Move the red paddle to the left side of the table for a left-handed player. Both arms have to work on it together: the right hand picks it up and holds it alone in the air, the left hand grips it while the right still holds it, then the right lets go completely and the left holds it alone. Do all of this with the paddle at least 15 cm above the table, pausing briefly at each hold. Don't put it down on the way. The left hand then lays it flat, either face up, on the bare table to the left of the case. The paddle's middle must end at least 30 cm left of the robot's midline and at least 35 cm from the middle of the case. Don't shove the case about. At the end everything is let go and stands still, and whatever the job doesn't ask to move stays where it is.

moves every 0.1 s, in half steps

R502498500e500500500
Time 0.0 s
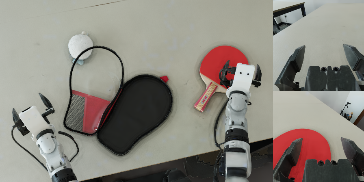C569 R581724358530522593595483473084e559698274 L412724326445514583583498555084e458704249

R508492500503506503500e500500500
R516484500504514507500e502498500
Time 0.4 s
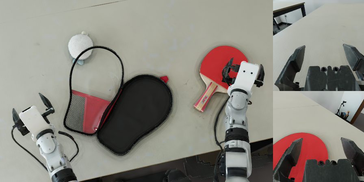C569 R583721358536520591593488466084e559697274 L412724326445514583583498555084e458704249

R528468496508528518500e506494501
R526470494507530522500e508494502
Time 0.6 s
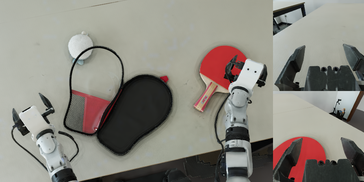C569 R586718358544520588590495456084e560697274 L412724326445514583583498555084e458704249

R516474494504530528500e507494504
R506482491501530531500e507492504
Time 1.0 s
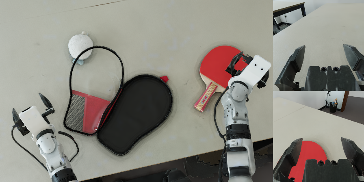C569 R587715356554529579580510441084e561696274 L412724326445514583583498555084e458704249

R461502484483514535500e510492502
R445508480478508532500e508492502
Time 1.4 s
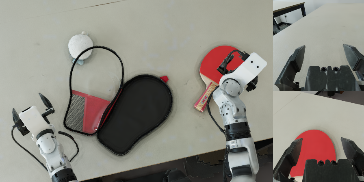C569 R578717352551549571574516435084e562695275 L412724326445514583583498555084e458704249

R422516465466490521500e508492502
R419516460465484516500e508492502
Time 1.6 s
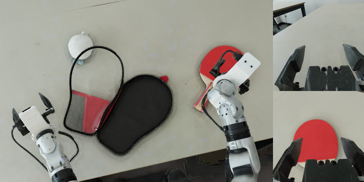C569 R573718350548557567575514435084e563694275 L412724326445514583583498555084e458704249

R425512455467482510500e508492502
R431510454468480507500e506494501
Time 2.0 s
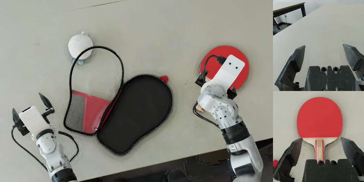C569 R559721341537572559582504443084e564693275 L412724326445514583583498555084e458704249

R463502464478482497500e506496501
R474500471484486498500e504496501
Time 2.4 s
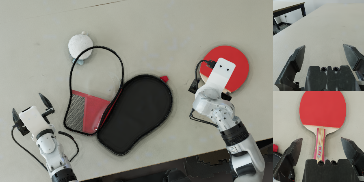C569 R554721336533577555587498451084e565693275 L412724326445514583583498555084e458704249

R502496499
R506496501
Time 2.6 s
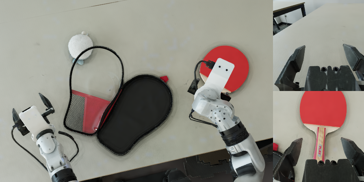C569 R554721336533577555587498451084e565693275 L412724326445514583583498555084e458704249

R508496502
R506496501
R506496501
R506496501
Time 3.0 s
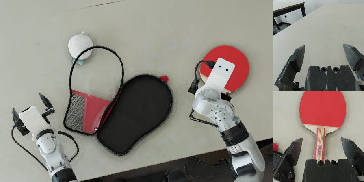C569 R554721336533577555587498451084e565693275 L412724326445514583583498555084e458704249

R504496501
hold
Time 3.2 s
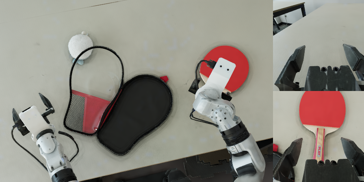C569 R554721336533577555587498450084e565693275 L412724326445514583583498555084e458704249

hold
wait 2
R500512502495504503500
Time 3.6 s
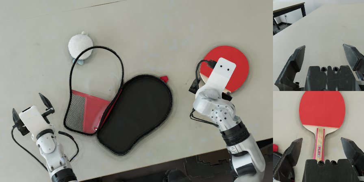C569 R554721336533577555587498450084e565693275 L412724326445514583583498555084e458704249

R500522502490506506500
R501540504483512512486
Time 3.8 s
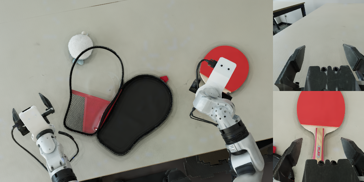C569 R555723336534579551585497448082e564692276 L412724326445514583583498555084e458704249

R497546503480512514486
R497546503480512514492
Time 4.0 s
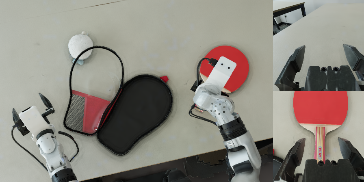C569 R555726337532583545583498445072e562692277 L412724326445514583583498555084e458704249

R498540501486508509493
R498534501490504506494e478508505
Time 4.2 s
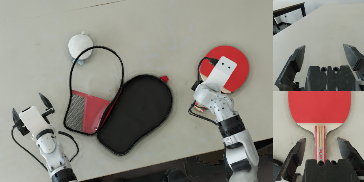C569 R555730337531586540582498442067e561692278 L412724326445514583583498555084e458704249

R498526501495502503500e481510502
R499520504
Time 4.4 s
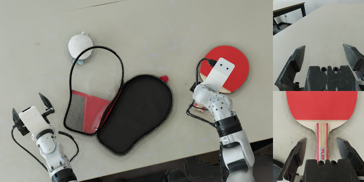C569 R554732337529587539582499442066e559693278 L412724326445514583583498555084e458704249

R505510503
R498512501
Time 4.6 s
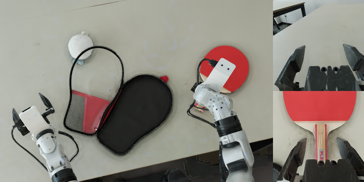C569 R555733337530587539581498442066e559693278 L412724326445514583583498555084e458704249

R498514501
R498518501
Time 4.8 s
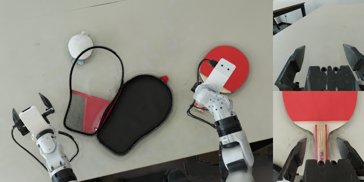C569 R555734337530587539581499441066e559693278 L412724326445514583583498555084e458704249

R498514501
R498510501
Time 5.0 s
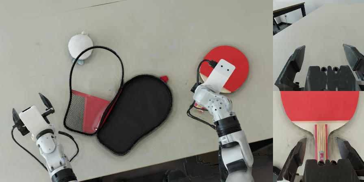C569 R555735337530587539581499441066e558693278 L412724326445514583583498555084e458704249

R496504501498498500460
R496502501500498500460
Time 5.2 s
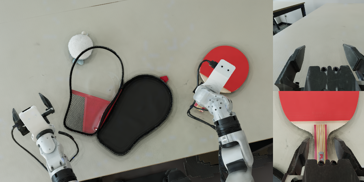C569 R556735337530587538581498441052e558693278 L412724326445514583583498555084e458704249

R494500501500498500460
R496500501500498500466
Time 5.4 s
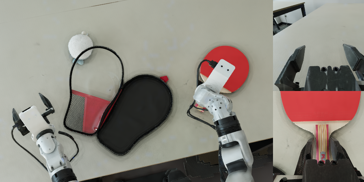C569 R555735337529587539581499441035e558693278 L412724326445514583583498555084e458704249

R496500499500498500466
R496500501500498500466
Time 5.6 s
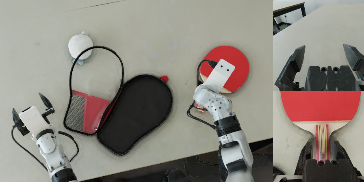C569 R555735337529587539581498442035e558693278 L412724326445514583583498555084e458704249

hold
hold
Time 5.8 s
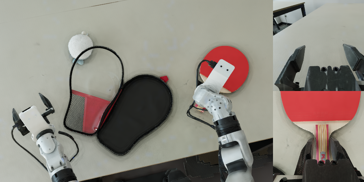C569 R555735337530587539581498442035e558693278 L412724326445514583583498555084e458704249

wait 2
R495496505503498503490 L494492501503502497500
R492494508507496506490 L487482501504504493500
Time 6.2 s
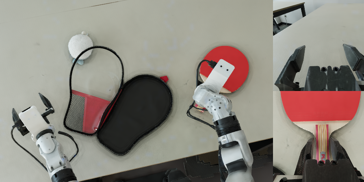C569 R555735338529587539582499442035e558693278 L412723326446514583584497555084e458703249

R481482518515490516490 L477460501510510484500
R477472527521488524490 L471442501516514477500
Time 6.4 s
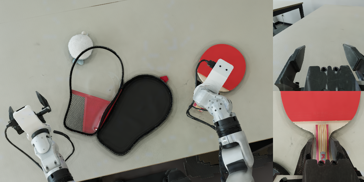C569 R553735339524587543584504445035e559693278 L410719327449514585585492552084e456703249

R472464532528486529490 L478436499519520472500
R469460536531486532490 L488436499520524470500
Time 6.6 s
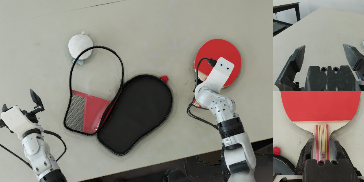C569 R550732341514585550585516450035e561693277 L408714327456513589587482546084e454702248

R464458530532486537490 L507440498520530470500
R462458528532488539490 L518450494519532472500
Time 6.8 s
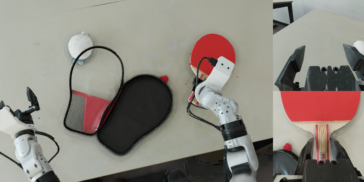C569 R546730343502582557585528456035e562694275 L409709327465511593589472537084e452701246

R459456525532488539490 L533456492519534474500
R457452525532488539490 L540460489519534474500
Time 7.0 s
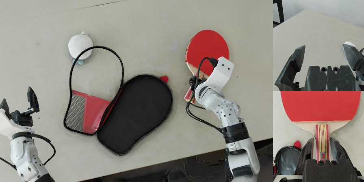C569 R542728344491577564583541462035e563695274 L412706326475509597589464526084e450701245

R454448520532488537490e496518485 L546464487519536474500
R453446515532488537490e492522484 L551468486518536476500
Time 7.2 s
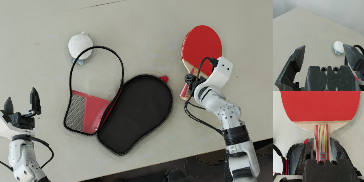C569 R537724345479570569579554470035e563697272 L417703325487505599589456514084e450702243

R448442510535486533490 L557470485518536476500
R454436510538486530490 L561472484516536475500
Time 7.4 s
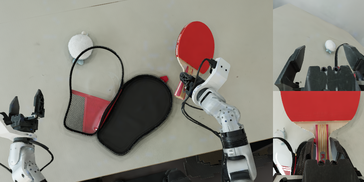C569 R533721346470561573574563478035e562699271 L422701324498501600586449503084e450702242

R444432503539484526490 L564474481517536473500
R440430500541484524490 L569478480515538473500
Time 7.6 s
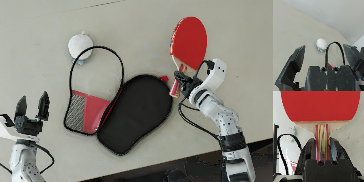C569 R527716345461551577570571489035e561700269 L428700323509497600582443491084e450703241

R438430493540484522490 L567478479515536473500
R437432487538482520490 L566480481514536475500
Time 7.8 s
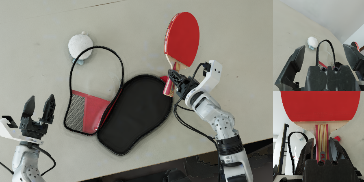C569 R523712345456542579567575497035e560702268 L433698322516493598577439483084e450703240

R455448489529488515490 L547486485511524480500
R456446485527488515490 L547488485509524482500
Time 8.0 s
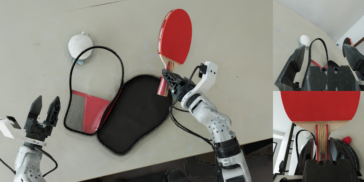C569 R517707343449531580562578509035e559703267 L438697320525488596571434473084e451704240

R453444482529488517490 L551488484509526480500
R457448481527488515490 L545490484507524481500
